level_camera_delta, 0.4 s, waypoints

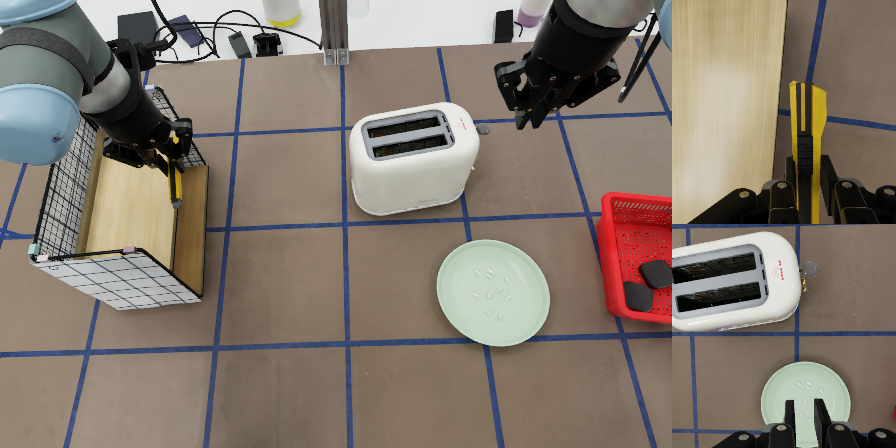R 217 450 354, -3 100 3, 100 3 3, 17. L -294 575 381, 6 100 2, 98 -7 20, 20. Camera 799, -5 90 43, 100 6 0

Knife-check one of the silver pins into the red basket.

R500500500500500500499 L652565482491452479480
